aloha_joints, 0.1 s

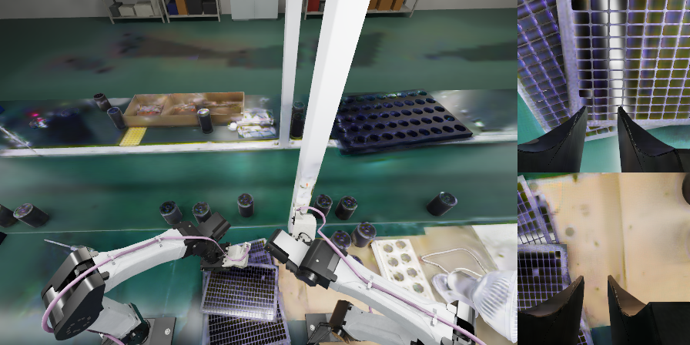R joints 54 63 55 -65 30 57, 167 -180 149, 56 -9 -82, -13 -99 2, 21. L joints -46 93 58 -43 19 49, 181 78 44, -10 -35 -93, -99 13 6, 27. Camera -56 -66 852, 62 0 -78, -2 -100 -1
[-0.808, 1.618, 1.004, -0.759, 0.325, 0.853, 0.31, 0.947, 1.098, 0.960, -1.130, 0.532, 0.988, 0.24]

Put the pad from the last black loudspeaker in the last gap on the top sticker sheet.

[-0.711, 1.450, 1.073, -0.893, 0.448, 0.934, 0.32, 0.947, 1.098, 0.960, -1.130, 0.532, 0.988, 0.25]
